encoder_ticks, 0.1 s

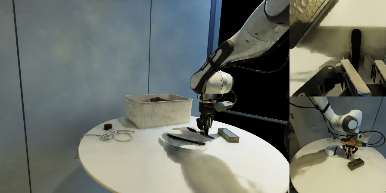R joints 6 -2 -40 -133 -2 132 -32, 417 -281 15, 0 1 -100, 1 100 1, 32. Camera 29 492 322, 74 -66 -15, -66 -75 2
2112,2028,1598,531,2026,3554,1678,32

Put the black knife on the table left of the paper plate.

2112,2010,1600,542,2008,3527,1690,32
